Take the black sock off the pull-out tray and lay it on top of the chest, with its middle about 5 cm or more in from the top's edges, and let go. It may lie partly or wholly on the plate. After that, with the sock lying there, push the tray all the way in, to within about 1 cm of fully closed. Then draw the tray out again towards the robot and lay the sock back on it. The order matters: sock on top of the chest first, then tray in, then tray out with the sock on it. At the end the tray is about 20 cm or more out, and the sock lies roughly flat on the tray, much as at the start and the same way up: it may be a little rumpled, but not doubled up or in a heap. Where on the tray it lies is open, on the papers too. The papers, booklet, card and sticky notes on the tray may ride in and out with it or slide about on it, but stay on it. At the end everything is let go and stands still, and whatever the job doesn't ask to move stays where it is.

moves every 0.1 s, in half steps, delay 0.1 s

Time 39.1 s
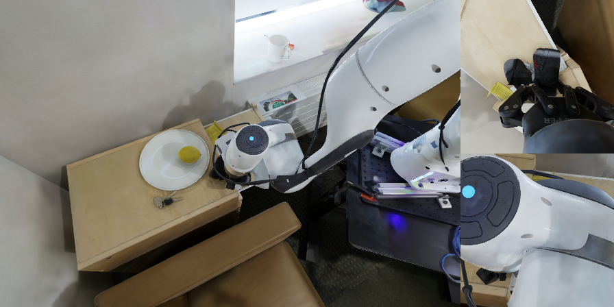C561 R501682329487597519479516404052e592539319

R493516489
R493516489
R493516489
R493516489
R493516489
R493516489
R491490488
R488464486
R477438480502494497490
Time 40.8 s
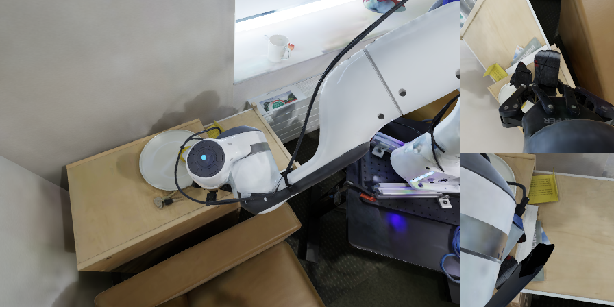C561 R487670316500596527492527404051e589546314

R467526481510494492490
R476514486509494493490
R480506486508496495490
R485502486507496497490
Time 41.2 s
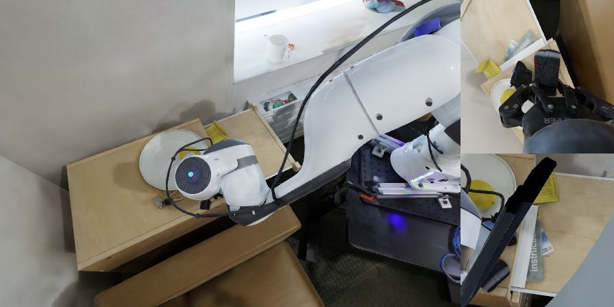C561 R483675313501596529493529404051e586554312

R488500488507496497490
R491502488505496496490
R494502487506498494490
R494502487505498496490
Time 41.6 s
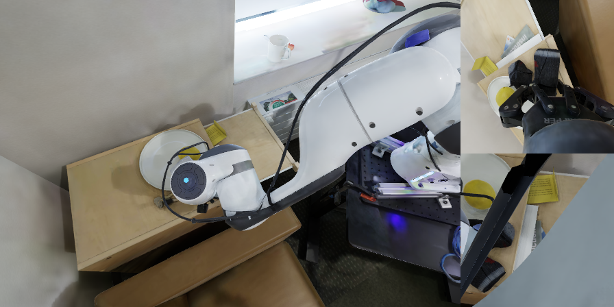C561 R480677311501596529494529404051e584558312

R492502486505498496490
R494500490505498496490
R497496493505498496490
R500494496505498496490
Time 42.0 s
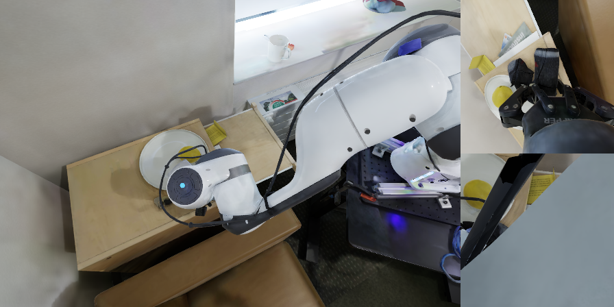C561 R479678310501596529494529405050e584560311

R502492497
R504492498
R504492498
R505492499
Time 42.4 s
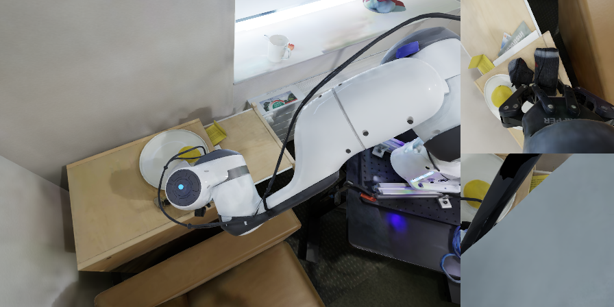C561 R479678310501596529494529405050e584561311

R505490499
R505490499
R505490499
R505490499
R505490499
R505492499
R503494499
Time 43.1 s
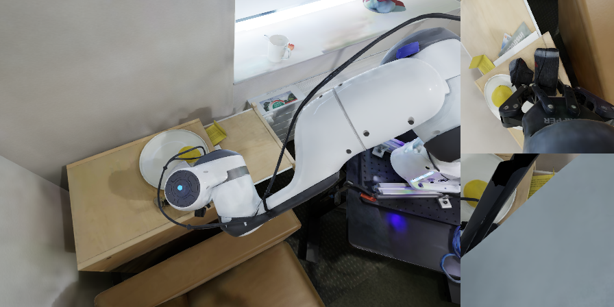C561 R479677309502595530495530405050e584561311

R502496504
R501498505
R500498507
R500498507
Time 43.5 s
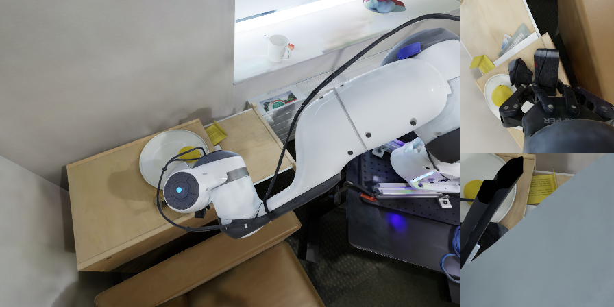C561 R479677309502595530495530405050e584561311

R500498507
R500500507
R500500507
R500500507
R500498507
R500498507
R500498507
R500498507
R500498507
R501498505
R501498503502500501515
R501498503502500501515
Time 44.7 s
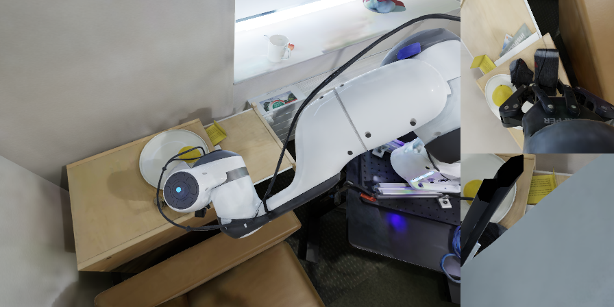C561 R479677309502595531495531405050e584561311

R501496503502500501515
R502496501500500500508
R502470501
R503442499
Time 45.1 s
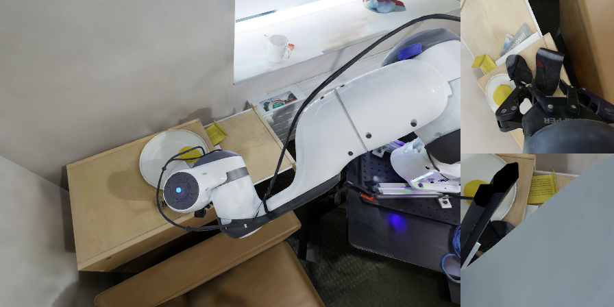C561 R479676310502595531495531405065e584560311

R519408507497498501500
R539382512496494500500
R586402528491486499500
R629430544487480499500
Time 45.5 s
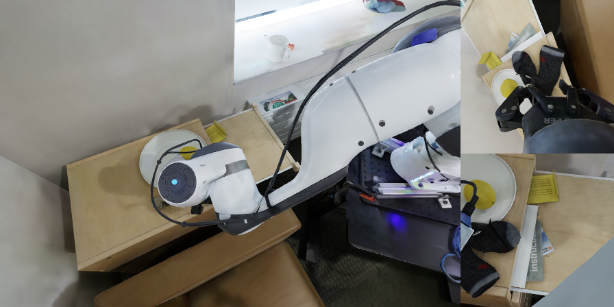C561 R479665311500595530498530405065e587552312

R661464554481474500500
R680486561478472501500
R692494561478470501500
R694494553478468501500
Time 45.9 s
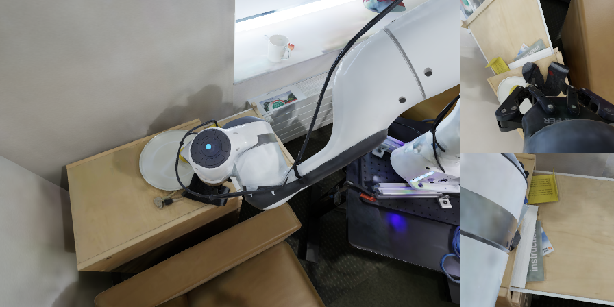C561 R495662320497597523509523403065e596534318

R691488543477468503500
R685482540476466505500
R679480539477466507500
R676478540477468507500
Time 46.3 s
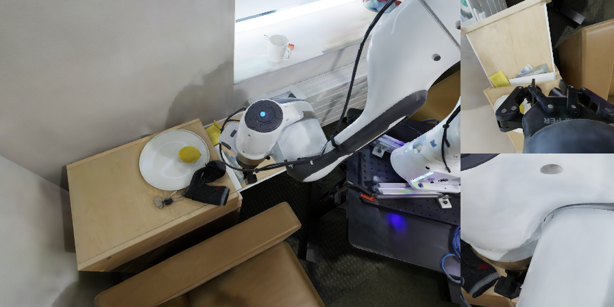C561 R517664329495599513524514404065e606521326

R675480539477470507500
R670480538477470507500
R665488540480474507500
R661496542483476509500
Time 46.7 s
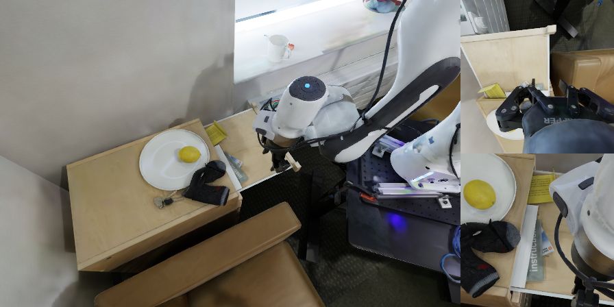C561 R540665337494600501536503407065e616514335

R653514544490482508500
R646530545495488509500
R630536540500492507500
R614538535503494507500
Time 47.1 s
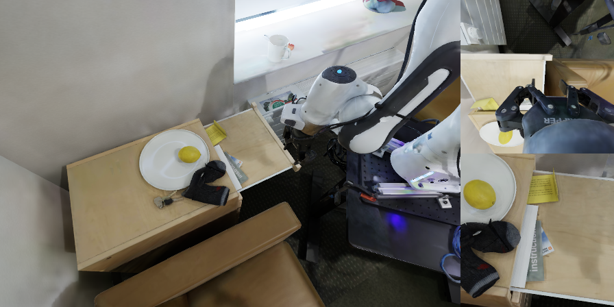C561 R560671344494600494542498409065e622511341

R575522523503496507500
R542510508503498507500
R516498500501498505500
R505492496501498505500
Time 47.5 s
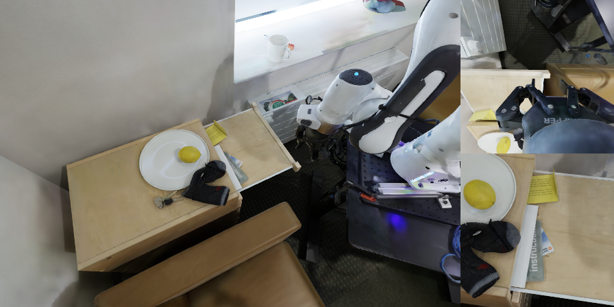C561 R569674347494600495543498410065e621511344

R502492497501498505500
R503492499501498505500
R504492500501500505500
R504492500501500505500
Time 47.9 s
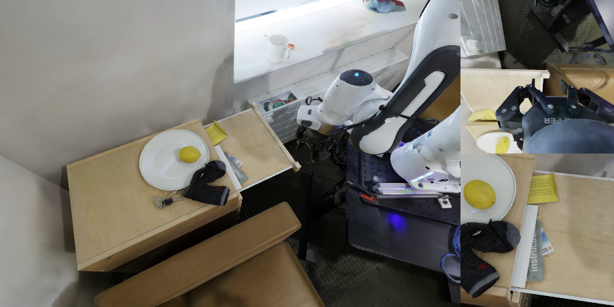C561 R569674346494600495544498410065e621511344

R504492500501500505500
R504492500501500505500
R504492500501500505500
R504492500503498507500
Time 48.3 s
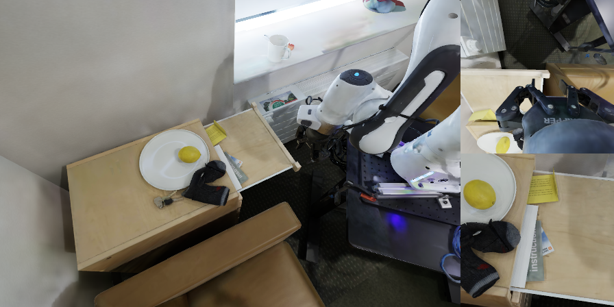C561 R569674347493600495543498410065e621511345

R504492500503498507500
R504492500503498507500
R505492499
R505492499
